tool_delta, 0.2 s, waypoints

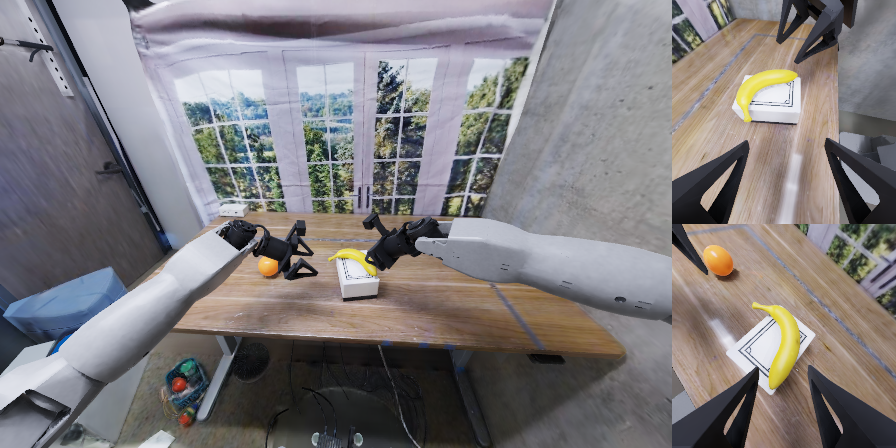R 114 407 512, -41 70 58, 67 -20 72, 57. L -72 417 483, 81 57 17, 20 0 -98, 89. Base. Camera 574, 0 51 86, 100 0 0

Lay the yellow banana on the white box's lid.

done
